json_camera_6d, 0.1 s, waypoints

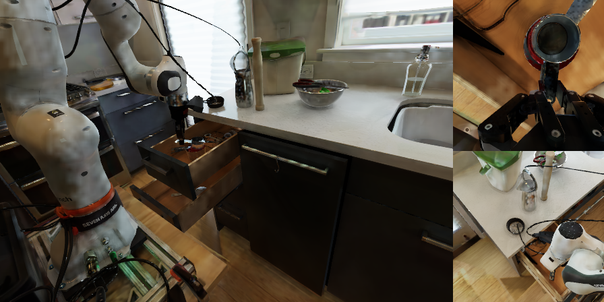R -195 -45 979, 0 87 50, 9 50 -86, 18. Camera 365, -13 -85 -51
{"arm": {"position": [-0.195, -0.045, 0.979], "rotation": [0.996, -0.043, 0.083, 0.094, 0.498, -0.862], "gripper": 0.018}}

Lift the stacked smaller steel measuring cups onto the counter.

{"arm": {"position": [-0.204, -0.067, 0.962], "rotation": [0.997, -0.027, 0.071, 0.075, 0.501, -0.862], "gripper": 0.000}}
